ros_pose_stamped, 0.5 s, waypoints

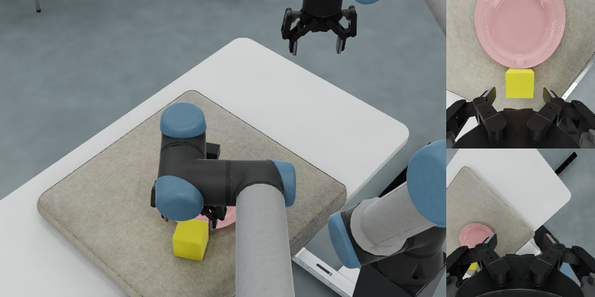R 329 -251 356, 0 -1 -100, -66 -75 1, 85. L 309 129 146, 0 0 -100, -84 -54 0, 85. Camera -274 602 1184, 48 -47 -74, -70 -72 0
right_pose: {position: {x: 0.3293, y: -0.2512, z: 0.3564}, orientation: {x: 0.935, y: -0.354, z: 0.002, w: 0.005}}
right_gripper: {position: 0.0850}
left_pose: {position: {x: 0.3093, y: 0.1289, z: 0.1458}, orientation: {x: -0.877, y: 0.481, z: -0.001, w: 0.000}}
left_gripper: {position: 0.0849}

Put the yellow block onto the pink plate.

right_pose: {position: {x: 0.3292, y: -0.2512, z: 0.3563}, orientation: {x: 0.935, y: -0.354, z: 0.002, w: 0.005}}
left_pose: {position: {x: 0.3082, y: 0.1286, z: 0.0912}, orientation: {x: -0.874, y: 0.485, z: -0.002, w: 0.000}}
